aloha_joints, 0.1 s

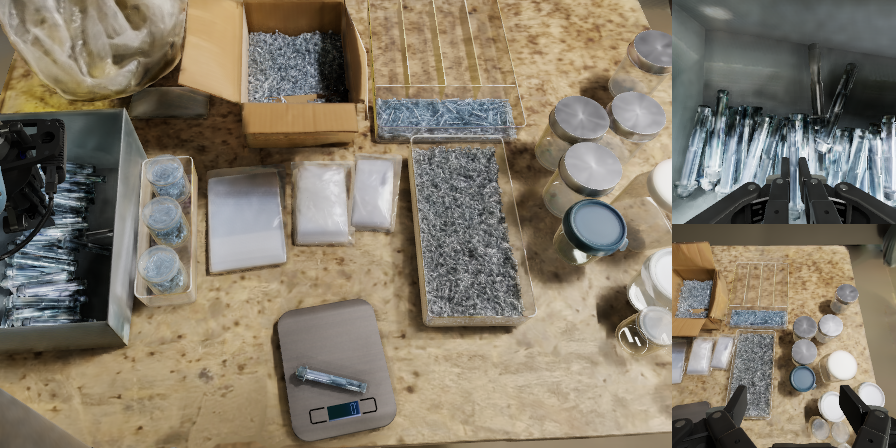R joints -72 -54 -110 -79 83 16, 375 -356 436, 49 1 -87, 0 -100 -1, 88. L joints -63 -102 -123 -44 91 107, 479 394 49, 0 0 -100, -99 -16 0, 11. Camera 82 4 747, 46 -5 -88, -6 -100 2
[-1.102, -1.780, -2.146, -0.760, 1.590, 1.876, 0.13, -1.259, -0.943, -1.921, -1.373, 1.449, 0.279, 1.00]

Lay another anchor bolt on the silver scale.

[-1.101, -1.767, -2.141, -0.780, 1.590, 1.877, 0.00, -1.259, -0.943, -1.921, -1.373, 1.449, 0.279, 1.00]
